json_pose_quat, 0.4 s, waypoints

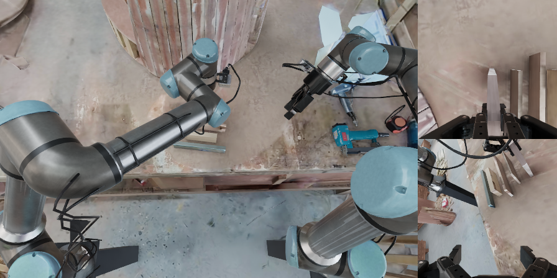R 466 -300 206, -42 57 -71, 69 -30 -66, 88. L 596 -27 93, 5 -1 -100, -99 16 -5, 20. Camera 78 0 985, 36 -3 -93, -4 -100 2
{"right": {"position": [0.466, -0.300, 0.206], "rotation": [0.380, -0.806, -0.452, 0.051], "gripper": 0.088}, "left": {"position": [0.596, -0.027, 0.093], "rotation": [0.016, -0.646, 0.763, -0.019], "gripper": 0.020}}

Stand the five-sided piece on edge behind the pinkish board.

{"left": {"position": [0.596, -0.027, 0.088], "rotation": [0.016, -0.647, 0.762, -0.017], "gripper": 0.000}}
